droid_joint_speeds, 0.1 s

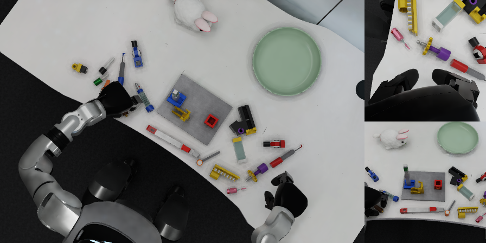R joints -6 -59 8 -1 -18 21 22, 288 -282 69, 1 34 -94, 100 -2 1, 21, tips -10 61 133, -11 90 131, -47 33 64. L joints -9 48 -24 9 42 -13 -9, 275 185 9, -10 -15 -98, 81 -58 0, 24, tips 5 66 124, 7 96 130, 44 39 55. Camera 242 -26 1392, 6 4 -100, 50 -87 0

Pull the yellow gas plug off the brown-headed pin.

[0.00, 0.00, 0.00, 0.00, 0.00, 0.00, 0.00, 0.81, 0.000, 0.000, 0.000, 0.000, 0.000, 0.000, 0.000, 0.000, 0.000, 0.04, 0.00, -0.01, -0.05, 0.00, 0.06, 0.04, 1.00, -0.005, 0.021, -0.006, -0.005, -0.022, -0.009, 0.000, 0.000, 0.000]
